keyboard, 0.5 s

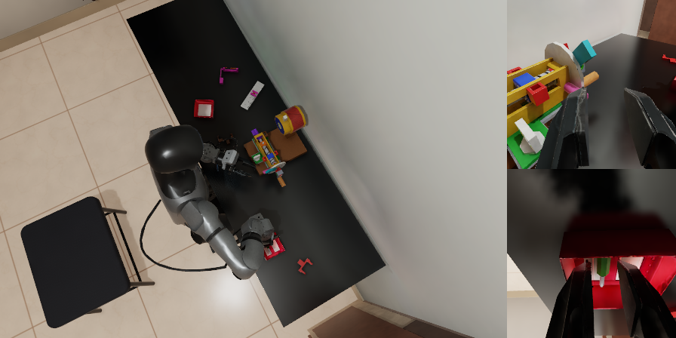R 46 1235 66, 10 97 -23, 90 1 43, 20. L -8 1131 318, 93 13 -35, -35 0 -94, 29. Camera 1257, 0 96 28, 100 0 0

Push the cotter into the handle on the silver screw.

R> d1 f5 L> x1
